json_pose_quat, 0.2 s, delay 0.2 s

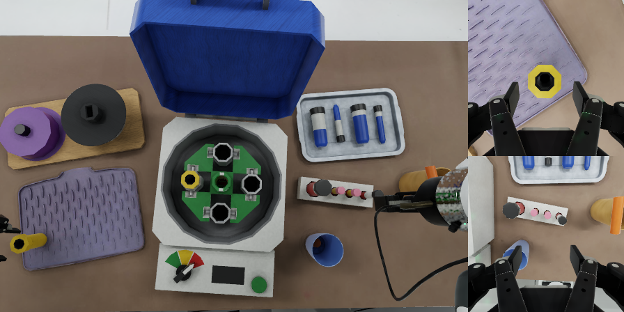R 448 -319 271, 0 0 -100, 7 -100 0, 67. L 349 523 114, -14 -31 -94, -92 39 0, 64. Camera 444 9 851, 16 -2 -99, 0 -100 2
{"right": {"position": [0.448, -0.319, 0.271], "rotation": [0.002, 0.999, 0.034, 0.001], "gripper": 0.067}, "left": {"position": [0.349, 0.523, 0.114], "rotation": [0.147, 0.543, -0.822, 0.094], "gripper": 0.064}}

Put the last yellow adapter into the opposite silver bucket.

{"right": {"position": [0.448, -0.319, 0.272], "gripper": 0.066}, "left": {"position": [0.347, 0.516, 0.098], "rotation": [0.147, 0.544, -0.821, 0.094]}}
